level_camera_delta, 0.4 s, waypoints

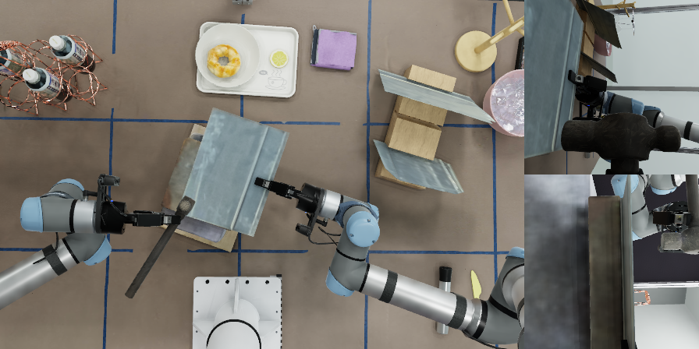R 21 1132 31, -95 0 32, 0 -100 0, 4. L -179 997 -62, 99 16 -5, 16 -99 0, 22. Camera 1300, 2 100 4, 100 -2 0

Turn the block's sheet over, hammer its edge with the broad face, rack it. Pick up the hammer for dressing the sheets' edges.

R524487502500512500497 L421467567500500501478
